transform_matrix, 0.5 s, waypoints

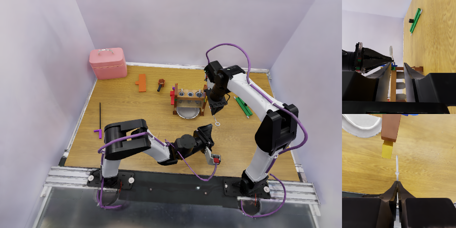R 309 -147 144, 18 4 -98, 25 -97 1, 2. L 220 -132 131, 55 -83 -8, -18 -2 -98, 26. Camera -171 36 843, 54 2 -84, 6 -100 2
right matrix: 0.952 0.246 0.184 0.309 0.243 -0.969 0.036 -0.147 0.187 0.011 -0.982 0.144; gripper: 0.002
left matrix: -0.818 -0.177 0.547 0.220 -0.553 -0.016 -0.833 -0.132 0.156 -0.984 -0.085 0.131; gripper: 0.026

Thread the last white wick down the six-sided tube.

right gripper: 0.000
left matrix: -0.811 -0.159 0.563 0.221 -0.562 -0.055 -0.825 -0.135 0.162 -0.986 -0.045 0.142; gripper: 0.025
